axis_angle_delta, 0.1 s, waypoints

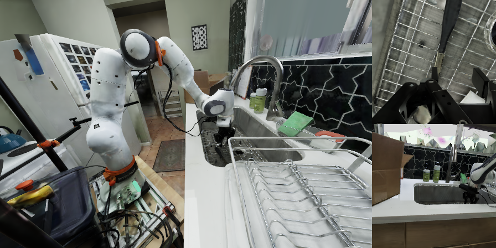R 523 -240 154, 2 2 -100, 91 -42 1, 50. Camera -50 -553 627, 59 68 -43, 70 -70 -13

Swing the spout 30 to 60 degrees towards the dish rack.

position: 0.4 0.7 9.6; rotation: -0.41 0.02 0.91 14.3; gripper: 5.0
